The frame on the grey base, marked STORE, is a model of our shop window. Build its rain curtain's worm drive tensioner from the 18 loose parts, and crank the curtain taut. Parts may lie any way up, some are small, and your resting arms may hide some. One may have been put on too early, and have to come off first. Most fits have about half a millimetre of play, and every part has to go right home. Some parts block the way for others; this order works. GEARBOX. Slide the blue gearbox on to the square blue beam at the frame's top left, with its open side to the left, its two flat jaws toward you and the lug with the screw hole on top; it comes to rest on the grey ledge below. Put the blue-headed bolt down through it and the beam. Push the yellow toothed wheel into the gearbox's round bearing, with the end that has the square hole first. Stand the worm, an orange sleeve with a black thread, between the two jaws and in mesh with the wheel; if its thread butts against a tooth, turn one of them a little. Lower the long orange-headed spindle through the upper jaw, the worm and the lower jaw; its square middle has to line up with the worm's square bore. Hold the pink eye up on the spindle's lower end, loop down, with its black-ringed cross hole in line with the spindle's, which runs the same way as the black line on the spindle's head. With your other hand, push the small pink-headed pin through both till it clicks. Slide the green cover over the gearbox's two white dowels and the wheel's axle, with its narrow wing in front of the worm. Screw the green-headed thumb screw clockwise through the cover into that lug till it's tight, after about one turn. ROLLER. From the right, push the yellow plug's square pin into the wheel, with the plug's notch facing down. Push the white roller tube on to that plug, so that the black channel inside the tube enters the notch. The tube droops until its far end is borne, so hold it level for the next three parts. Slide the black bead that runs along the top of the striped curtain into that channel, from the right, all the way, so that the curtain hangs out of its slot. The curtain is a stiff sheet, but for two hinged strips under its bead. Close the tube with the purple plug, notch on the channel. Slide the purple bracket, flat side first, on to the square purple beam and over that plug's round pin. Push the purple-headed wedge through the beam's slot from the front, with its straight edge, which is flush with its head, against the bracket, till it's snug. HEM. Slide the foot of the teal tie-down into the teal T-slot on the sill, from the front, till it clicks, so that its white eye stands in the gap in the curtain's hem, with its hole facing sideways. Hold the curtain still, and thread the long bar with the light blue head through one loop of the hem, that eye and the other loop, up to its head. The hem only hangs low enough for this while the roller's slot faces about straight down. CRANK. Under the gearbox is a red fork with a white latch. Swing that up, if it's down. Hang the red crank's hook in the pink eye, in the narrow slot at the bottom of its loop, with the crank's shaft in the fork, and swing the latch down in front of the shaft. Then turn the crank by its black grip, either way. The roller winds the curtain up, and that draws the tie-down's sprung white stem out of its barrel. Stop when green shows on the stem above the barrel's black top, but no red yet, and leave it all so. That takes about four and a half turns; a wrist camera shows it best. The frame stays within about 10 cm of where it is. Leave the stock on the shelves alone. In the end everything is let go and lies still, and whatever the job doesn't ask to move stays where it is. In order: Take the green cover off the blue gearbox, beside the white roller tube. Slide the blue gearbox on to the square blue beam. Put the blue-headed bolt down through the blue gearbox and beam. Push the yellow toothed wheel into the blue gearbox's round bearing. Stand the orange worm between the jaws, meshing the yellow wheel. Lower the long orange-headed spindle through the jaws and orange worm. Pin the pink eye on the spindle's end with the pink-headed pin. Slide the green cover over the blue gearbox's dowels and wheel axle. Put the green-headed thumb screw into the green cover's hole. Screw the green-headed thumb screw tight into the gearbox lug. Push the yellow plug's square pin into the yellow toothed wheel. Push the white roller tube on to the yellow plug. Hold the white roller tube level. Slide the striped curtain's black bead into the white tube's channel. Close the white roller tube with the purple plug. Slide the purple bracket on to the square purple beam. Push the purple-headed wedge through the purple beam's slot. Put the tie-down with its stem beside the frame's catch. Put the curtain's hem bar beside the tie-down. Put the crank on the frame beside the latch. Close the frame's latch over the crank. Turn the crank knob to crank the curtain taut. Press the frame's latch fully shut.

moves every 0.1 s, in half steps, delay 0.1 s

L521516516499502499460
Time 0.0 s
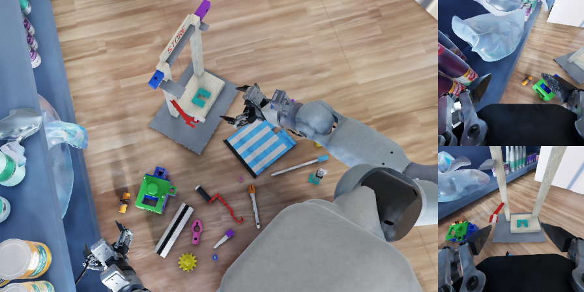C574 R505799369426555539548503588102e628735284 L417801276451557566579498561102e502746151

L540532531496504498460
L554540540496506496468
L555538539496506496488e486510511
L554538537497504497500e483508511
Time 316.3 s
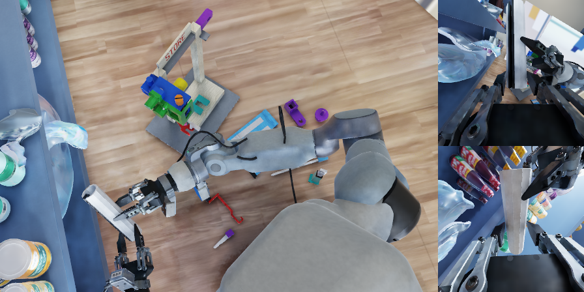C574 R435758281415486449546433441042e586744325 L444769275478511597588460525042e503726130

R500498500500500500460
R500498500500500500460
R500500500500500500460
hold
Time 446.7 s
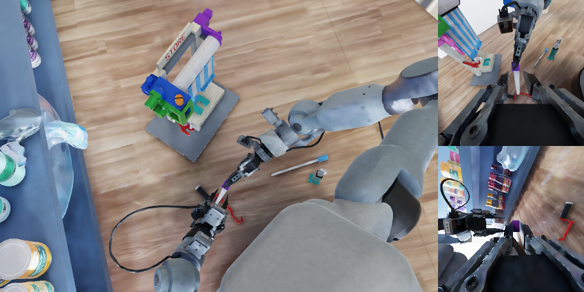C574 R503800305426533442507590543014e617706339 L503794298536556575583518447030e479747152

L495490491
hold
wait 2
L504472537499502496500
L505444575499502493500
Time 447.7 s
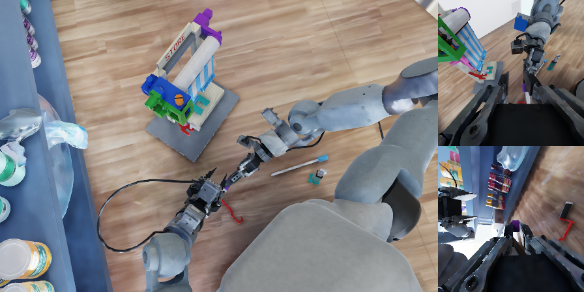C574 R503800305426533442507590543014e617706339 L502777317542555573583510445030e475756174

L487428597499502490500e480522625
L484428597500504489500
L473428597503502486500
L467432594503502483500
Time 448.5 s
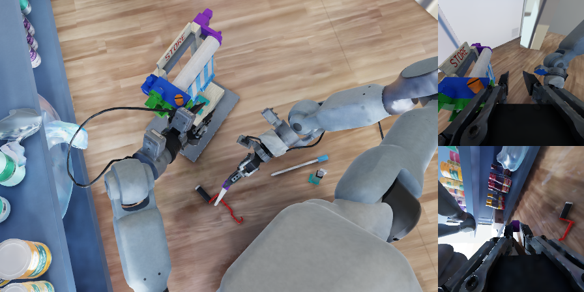C574 R503800305426533442507590543014e617706339 L494749352558538572580490440030e465756216

L446462568506502478500e454468557
L459480544503500486500e450472528
L472496526500500492500
L481494521502502493500
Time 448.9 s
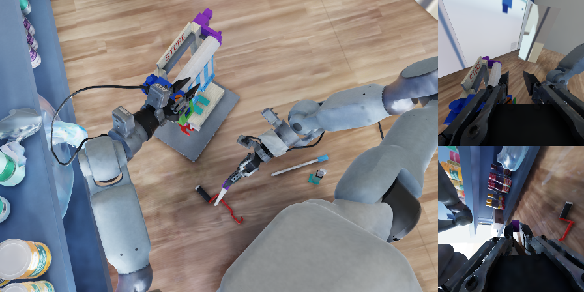C574 R503800305426533442507590543014e617706339 L486743362564528572577482439030e459752225

L484492518502502493500e466482507
L485490517e458480501
L487500512500500500500
L491498511500500497500
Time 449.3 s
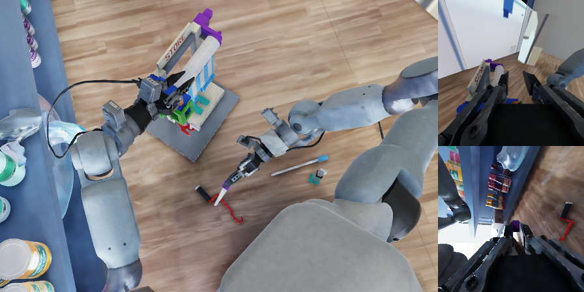C574 R503800305426533442507590543014e617706339 L483741365565524572576480438030e453748227

L491498511500500494500e467482500
L490492512e460478499
L490504507
L498502504
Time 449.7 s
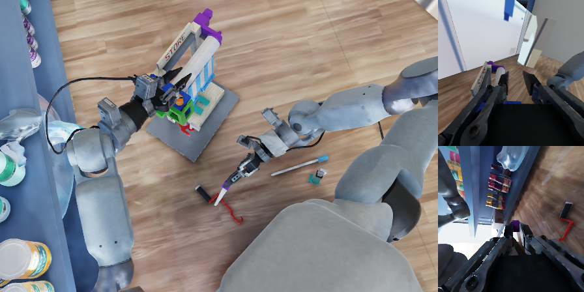C574 R503800305426533442507590543014e617706339 L482740367566522572575478438030e449746227

Le489494497
Le489494497
hold
hold
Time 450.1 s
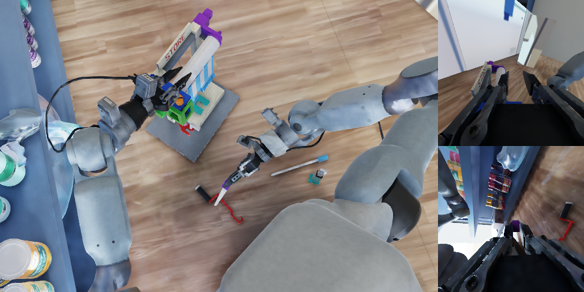C574 R503800305426533442507590543014e617706339 L482740367566522572575479438030e448745227

hold
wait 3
R508510526501506507490
R515522554501512513490
R523536569502516511490
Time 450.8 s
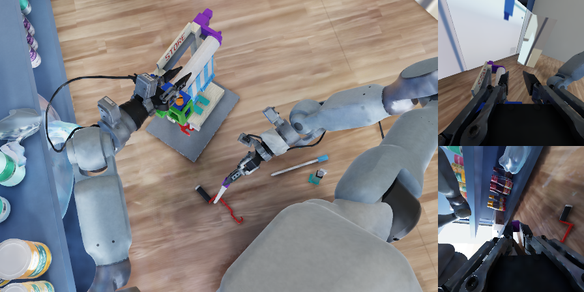C574 R504801309422529445503590543014e616707338 L482740367566522572575479438030e448745227

R520532571502516511490
R520526571502516511490
R520524574502518511490
R522520576500520511490
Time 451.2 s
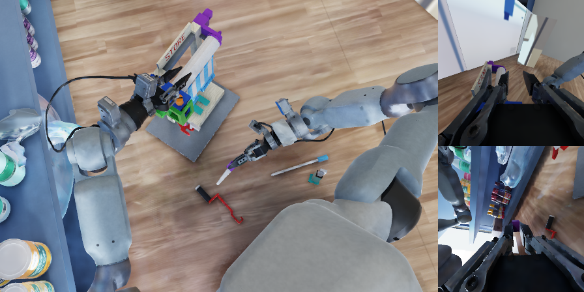C574 R508805323414522455500590544014e615712336 L482740367566522572575479438030e448745227

R520516574498520510490
R520514574500518508490
R520510574500520508490
R520506577498522510490e498532477
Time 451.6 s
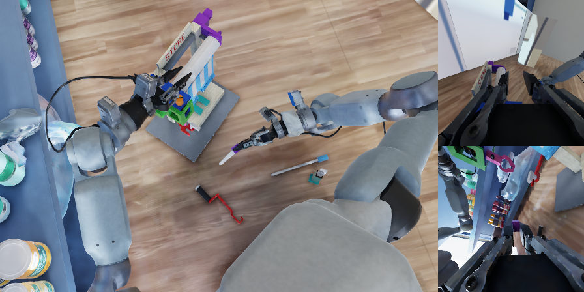C574 R511806338407515467499590543014e614717334 L482740367566522572575479438030e448745227

R520506574497520508490e497534476
R519502576497522508490
R517496580497524508490
R517494574496522507490
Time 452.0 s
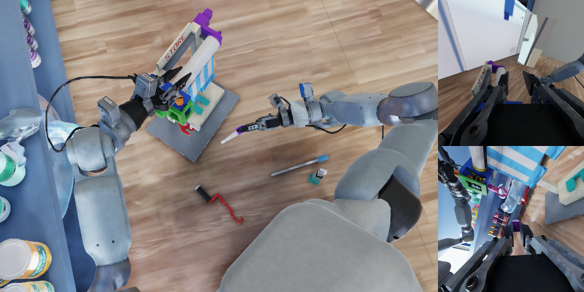C574 R515806353402507481499591541014e613722331 L482740367566522572575479438030e448745227

R516492573494522505490
R515488574494524505490
R515486571493522507490
R512482568493522507490
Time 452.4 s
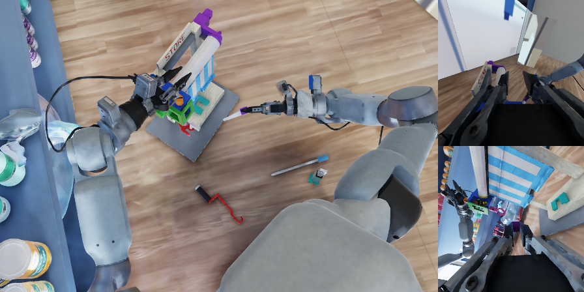C574 R517803368400502496501593536014e613725329 L482740367566522572575479438030e448745227

R511480570493526507490e510510482
R511480564494524505490e513508479
R507474562493524507490
R504470565491526505490
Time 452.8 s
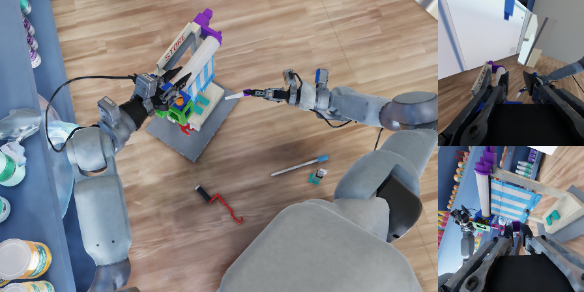C574 R519799381401498514503595532014e615725327 L482740367566522572575479438030e448745227

R501472554491522505490
R500466555491524505490
R498460568488530508490
R494448566488532508490
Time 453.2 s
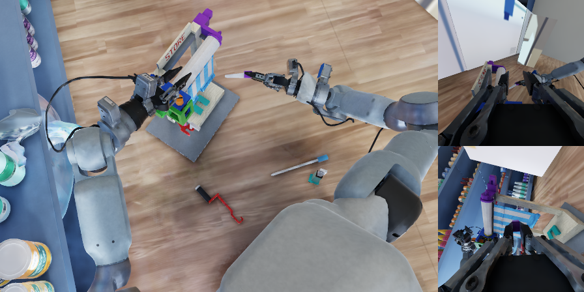C574 R520792395406496534505597524014e618722326 L482740367566522572575479438030e448745227

R487446559487532507490
R480442549486532508490
R475440543486532508490e525484485
R465438530486530508490e522490482
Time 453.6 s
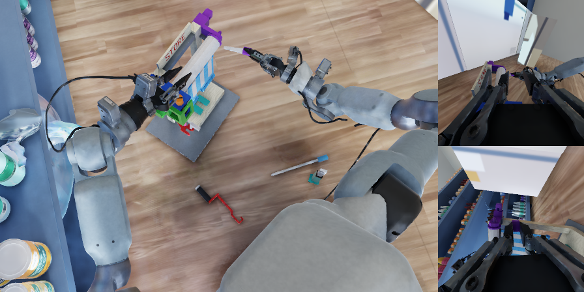C574 R518782408417497556506599513014e623718325 L482740367566522572575479438030e448745227

R461432528486532508490
R451430515486532508490
R445426508486530508490
R459454497490516507490e499524479
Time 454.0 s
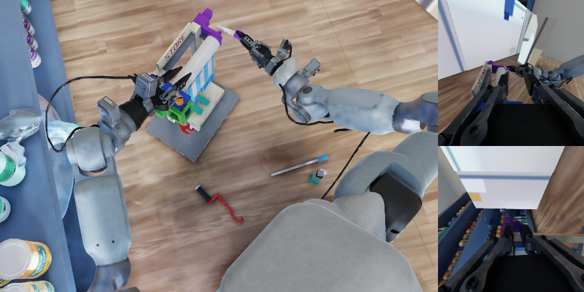C574 R511770414434501575504600502014e625718322 L482740367566522572575479438030e448745227

R478476494497502506490e499522479
hold
hold
hold
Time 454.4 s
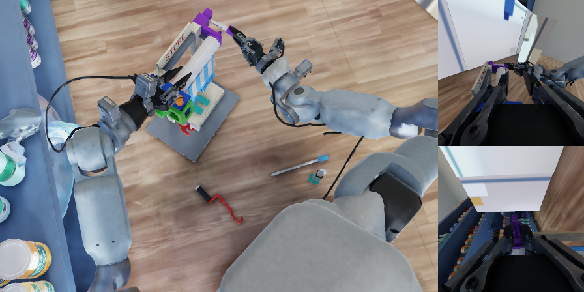C574 R508767413435501576502600501014e625720320 L482740367566522572575479438030e448745227

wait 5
R499502501501500501490
R498502504503500503490
R498500504
Re499512490
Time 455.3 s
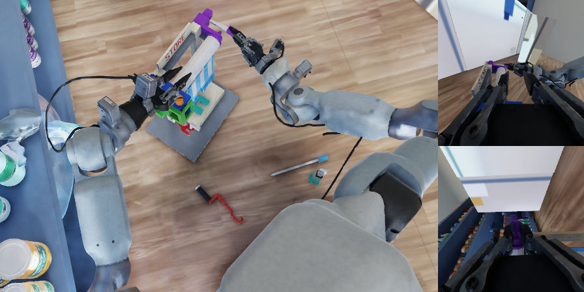C574 R508768414435500576501600501014e624721320 L482740367566522572575479438030e448745227

Re500508492
hold
hold
hold
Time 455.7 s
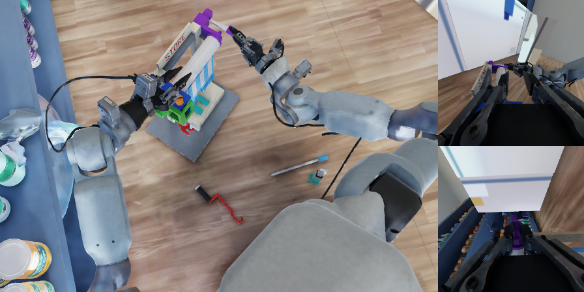C574 R508768413435499576501600501014e624722319 L482740367566522572575479438030e448745227

hold
R497496503
R494496505503498500490
R491498505
R491500505
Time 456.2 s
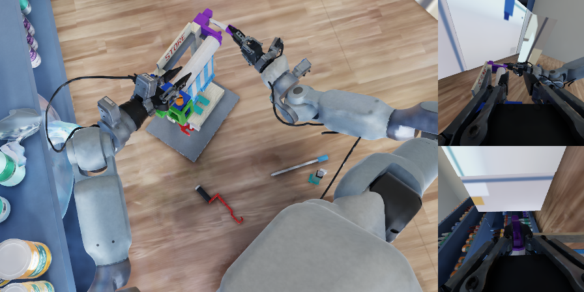C574 R507767415434498575501600503014e624723319 L482740367566522572575479438030e448745227

R491502503e495520486
R490500504e495522483
R490500504
R490502504
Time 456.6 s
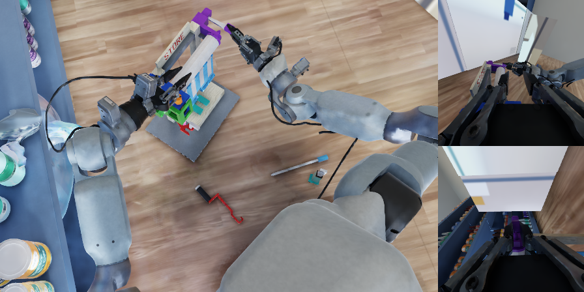C574 R506767415434498575501600504014e623725317 L482740367566522572575479438030e448745227

R491502503
R493502501
R494502500
R494502500
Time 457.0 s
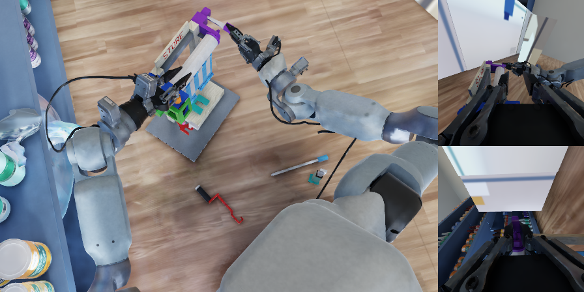C574 R505767415434498575501600504014e622726317 L482740367566522572575479438030e448745227

R494502500
R494502500
R494500500
R494502500
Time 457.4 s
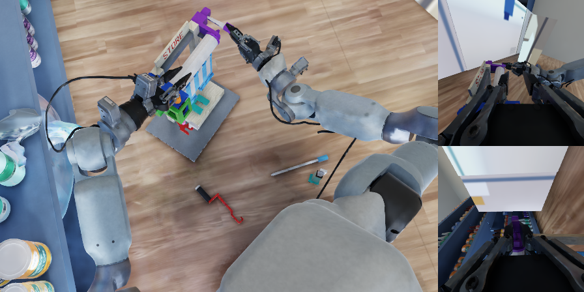C574 R505767416434498575501600504014e622726317 L482740367566522572575479438030e448745227

R496502501
R494500500
R494500500
R494500500
R499498499
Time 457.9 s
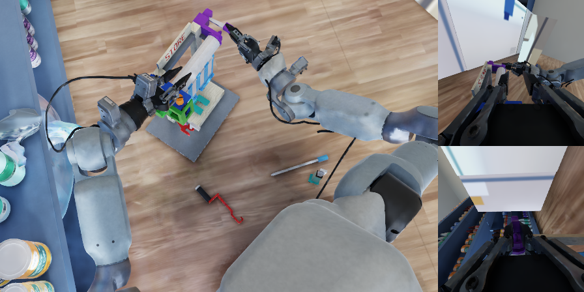C574 R505768416434498575501600503014e622726317 L482740367566522572575479438030e448745227

hold
hold
hold
hold
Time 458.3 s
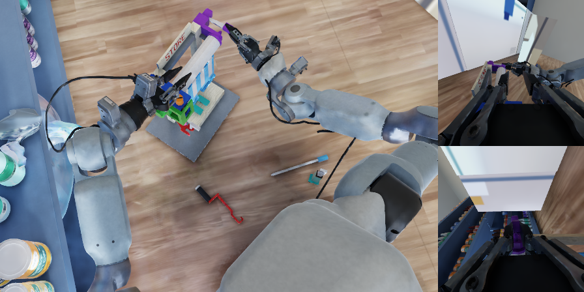C574 R505768416434498575501600503014e622726317 L482740367566522572575479438030e448745227

hold
hold
hold
hold
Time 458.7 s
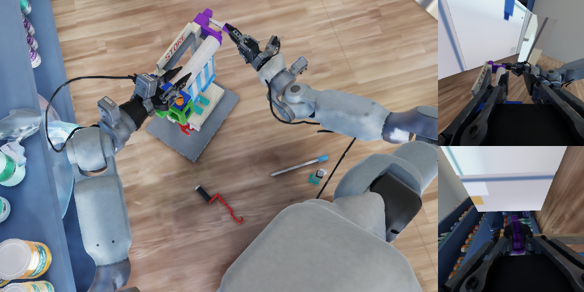C574 R505768416434499575501600503014e622726317 L482740367566522572575479438030e448745227

hold
hold
hold
hold
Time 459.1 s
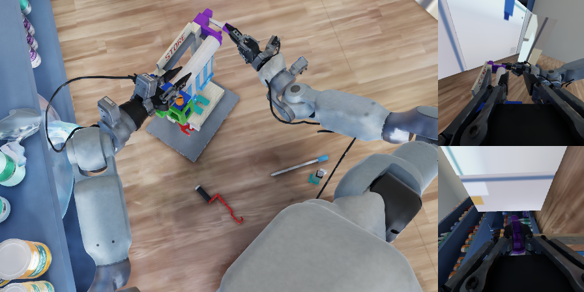C574 R505768415434498575501600503014e622726317 L482740367566522572575479438030e448745227

hold
hold
hold
hold
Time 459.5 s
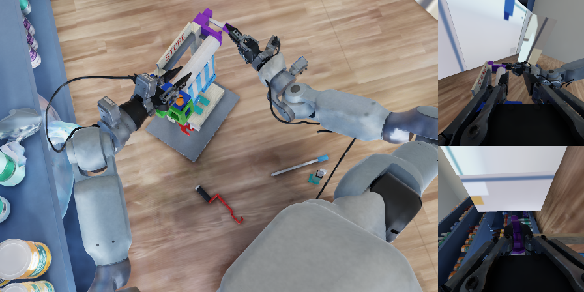C574 R505768415434498575501600503014e622726317 L482740367566522572575479438030e448745227

hold
hold
hold
hold
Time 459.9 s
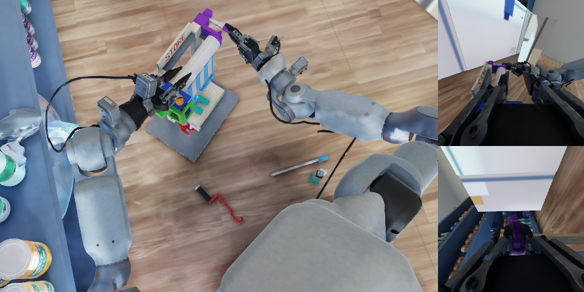C574 R505768415434498575501600503014e622726317 L482740367566522572575479438030e448745227

hold
hold
hold
hold
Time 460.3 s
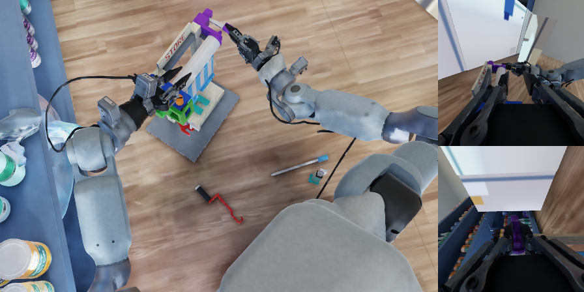C574 R505768415434498575501600503014e622726317 L482740367566522572575479438030e448745227

hold
hold
hold
hold
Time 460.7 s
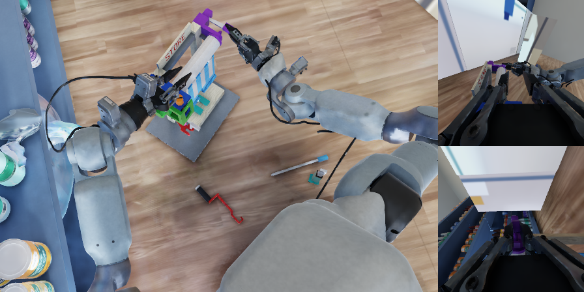C574 R505768415434498575501600503014e622726317 L482740367566522572575479438030e448745227

hold
R489500502
R479500506499500501490
R473500512
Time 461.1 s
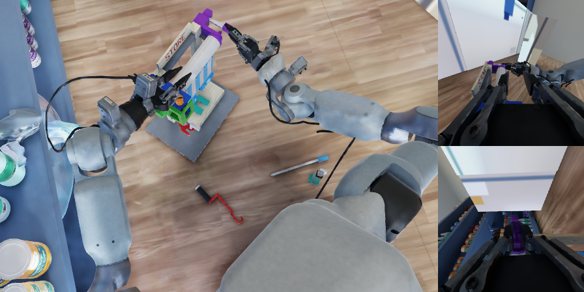C574 R504768416434498575500600502014e621727318 L482740367566522572575479438030e448745227

R474500513
R476500512
R478500512
R481500509
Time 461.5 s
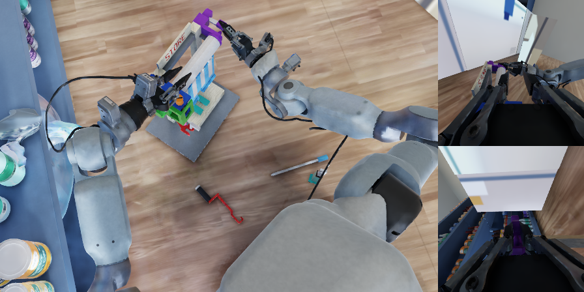C574 R500768419434498575500600502014e618730319 L482740367566522572575479438030e448745227

R483500508
R483500508
R483500508
R486500505
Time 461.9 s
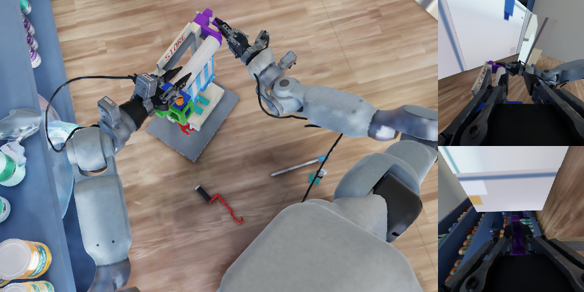C574 R497768420434498575500600502014e616731319 L482740367566522572575479438030e448745227

R491500503
R493500501
R493500501
R493500501
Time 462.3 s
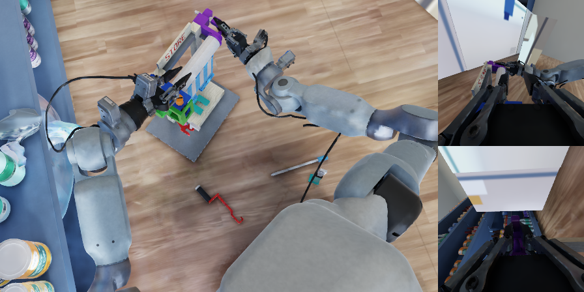C574 R497768421434498575500600502014e615731320 L482740367566522572575479438030e448745227

R494500500
R494500500
R494500500
R494500500
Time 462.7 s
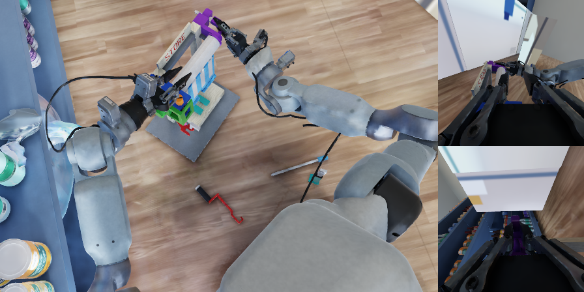C574 R497768421434498575500600502014e615731320 L482740367566522572575479438030e448745227

R496500501
R496500501
R494500500
R494500500
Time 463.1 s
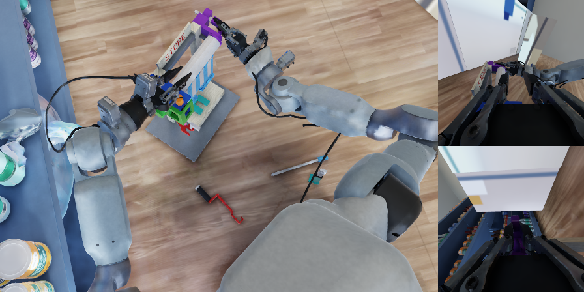C574 R497768421434498575500600502014e615731320 L482740367566522572575479438030e448745227

R494500500
R496500501
R496500501
R494500500
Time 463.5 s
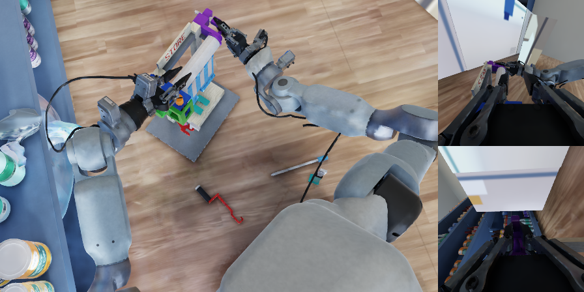C574 R497768421434498575500600502014e615731320 L482740367566522572575479438030e448745227

R494500500
R496500501
R496500501
R494500500
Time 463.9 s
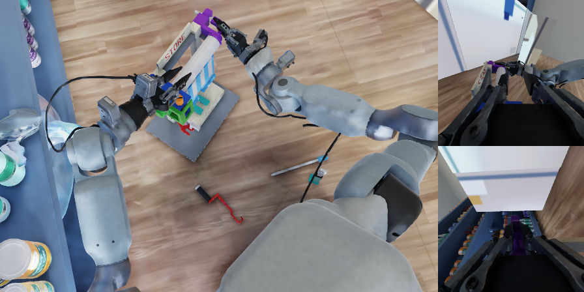C574 R497768421434498575500600502014e615731320 L482740367566522572575479438030e448745227

R494500500
R494500500
R494500500
R496500501
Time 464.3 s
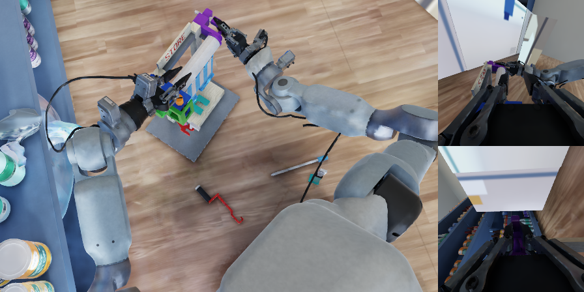C574 R497768421434498575500600502014e615731320 L482740367566522572575479438030e448745227

R496500501
R494500500
R494500500
R496500501
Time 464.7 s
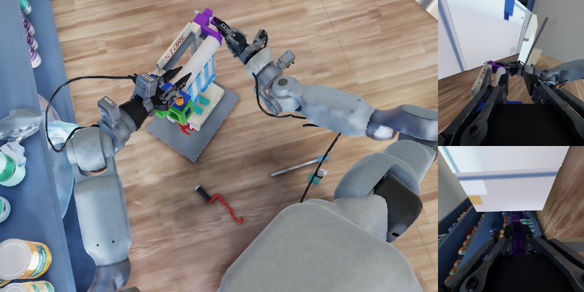C574 R497768421434498575500600502014e615731320 L482740367566522572575479438030e448745227

R496500501
R494500500
R494500500
R494500500
